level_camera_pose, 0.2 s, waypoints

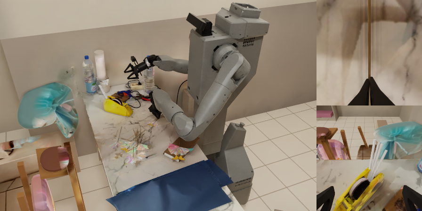R -220 1025 1883, -88 37 -31, -33 0 94, 89. L 2 1251 1682, 10 99 11, 85 -2 -53, 2. Camera 1300, 0 56 83, 100 0 0
R445756721412537469467500594089 L500813670510599511585498447002

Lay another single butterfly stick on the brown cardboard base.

R445756721413538469466499594089 L498809670507599512585500447000
